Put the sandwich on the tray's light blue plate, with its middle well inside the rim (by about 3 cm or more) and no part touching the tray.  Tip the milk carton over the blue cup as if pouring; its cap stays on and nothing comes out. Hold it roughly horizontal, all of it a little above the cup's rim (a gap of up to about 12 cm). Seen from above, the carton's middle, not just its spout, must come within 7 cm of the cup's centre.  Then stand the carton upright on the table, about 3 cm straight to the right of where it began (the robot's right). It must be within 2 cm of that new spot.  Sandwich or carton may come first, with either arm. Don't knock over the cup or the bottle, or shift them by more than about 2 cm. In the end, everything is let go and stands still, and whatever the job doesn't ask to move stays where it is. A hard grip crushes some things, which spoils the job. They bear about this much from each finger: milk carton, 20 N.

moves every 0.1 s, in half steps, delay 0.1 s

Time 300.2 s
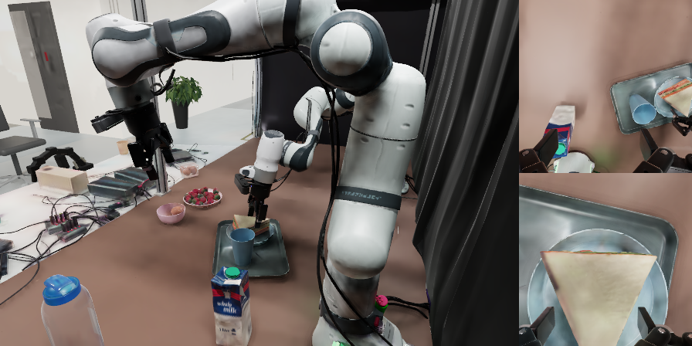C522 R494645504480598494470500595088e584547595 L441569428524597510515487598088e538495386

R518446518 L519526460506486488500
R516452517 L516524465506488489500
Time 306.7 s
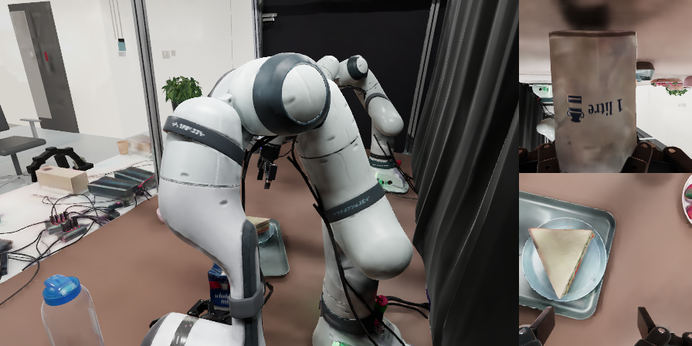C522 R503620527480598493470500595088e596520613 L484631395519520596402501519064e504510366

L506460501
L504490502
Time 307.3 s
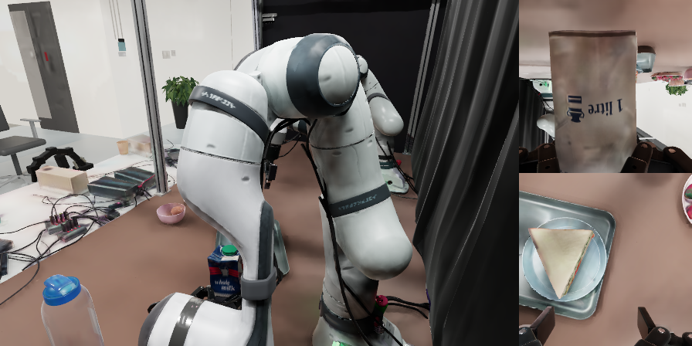C522 R503620527480598493470500595088e596520613 L484624395519521596402501520064e512505368

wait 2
L493480519
L482462538
L475462557493504505500
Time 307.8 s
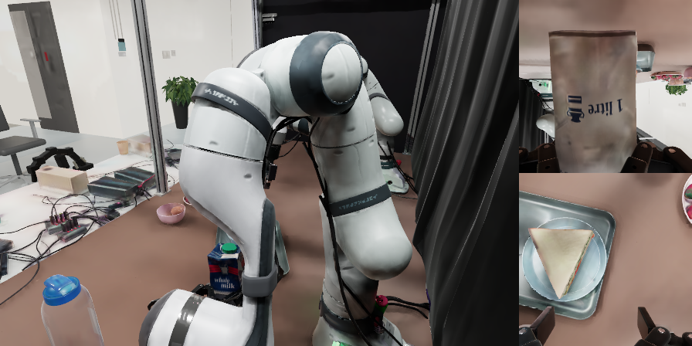C522 R503620527480598493470500595088e596520613 L483620399519521596402500520064e515503369

L475480561486506509500
L478492560476508512500
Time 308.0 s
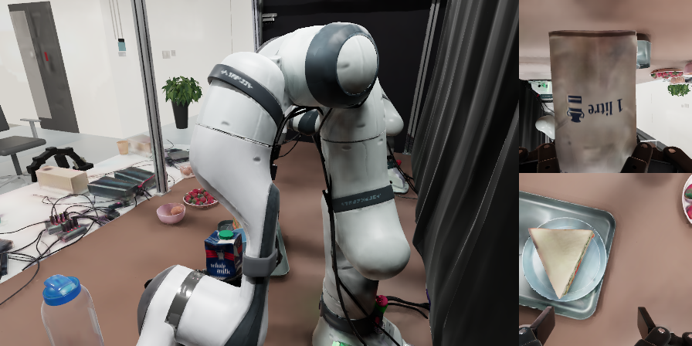C522 R503620527480598493470500595088e596520613 L480618405521526594403498522064e522499372

L479494557470510518500
L482492552467512519500
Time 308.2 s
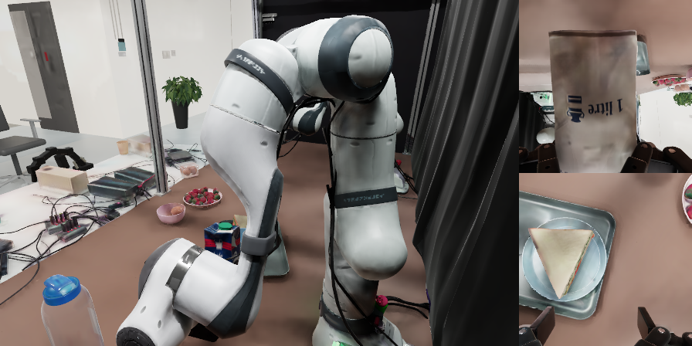C522 R503620527480598493470500595088e596520613 L478617410522534591403495526064e528497374

L487494552468512517500
L488500548468512517500
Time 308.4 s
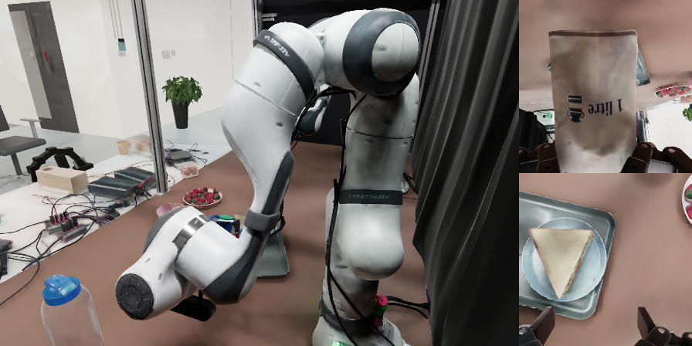C522 R503620527480598493470500595088e596520613 L476616415523547585405491531064e537495376

L488498548467512519500
L492496545467512519500
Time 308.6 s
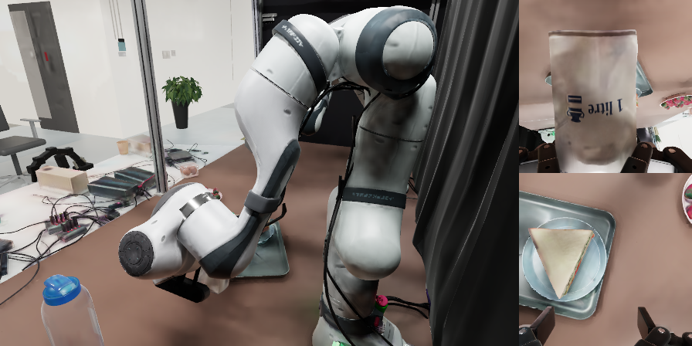C522 R503620527480598493470500595088e596520613 L474616421523561576408487538064e547494378

L490496545466512518500
L493498544468510517500
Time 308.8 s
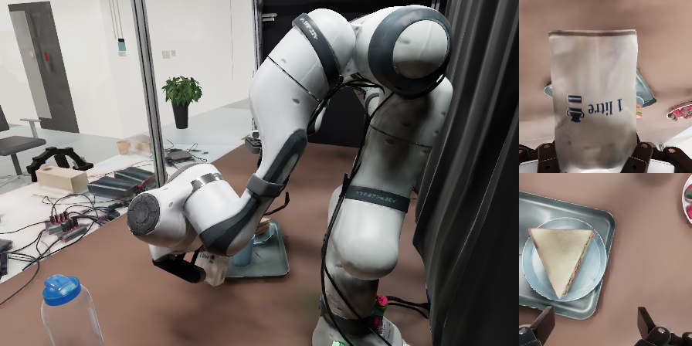C522 R503620527480598493470500595088e596520613 L474615425522569569411486543064e552494379

L495498545468510517500
L497498544467512519500
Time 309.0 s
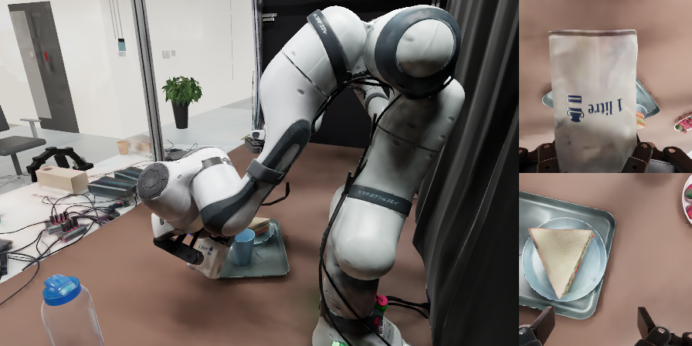C522 R503620527480598493470500595088e596520613 L473615430520577560414485548064e557494380

L499496545466512518500
L500496543467512519500
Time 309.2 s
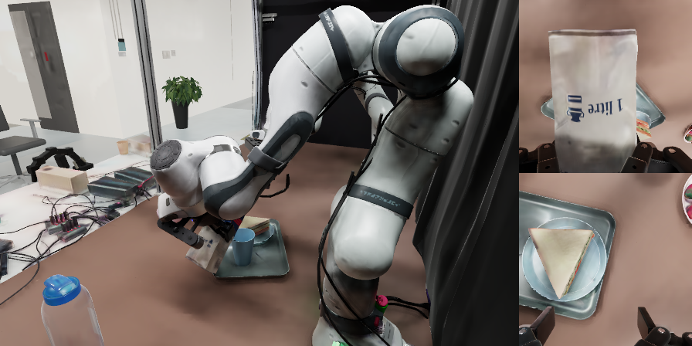C522 R503620527480598493470500595088e596520613 L473615435517585549417485554064e561494381

L501496541467512519500
L504494545467510519500
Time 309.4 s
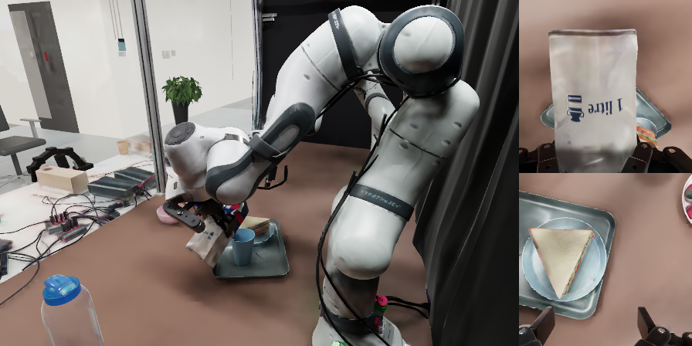C522 R503620527480598493470500595088e596520613 L473614439512592538421486560064e564495382

L506496544467510519500
L508496545467512519500
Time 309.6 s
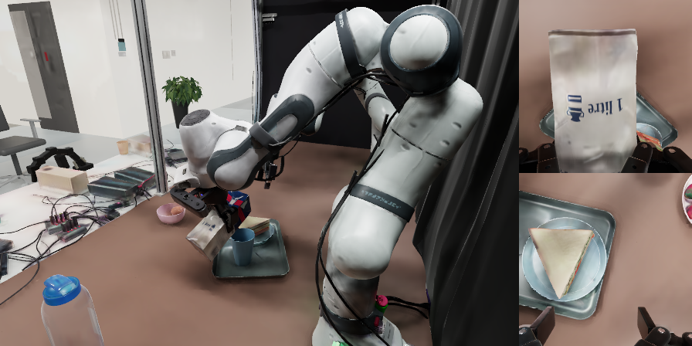C522 R503620527480598493470500595088e596520613 L474614445505597524426488566064e566495384

L509498543467512519500
L511498544471510517500
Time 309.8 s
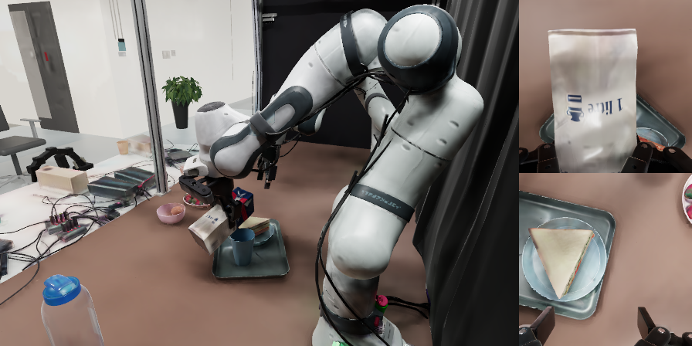C522 R503620527480598493470500595088e596520613 L475613450499599512430491571064e568496386

L508502536475508514500
L506502528478506511500
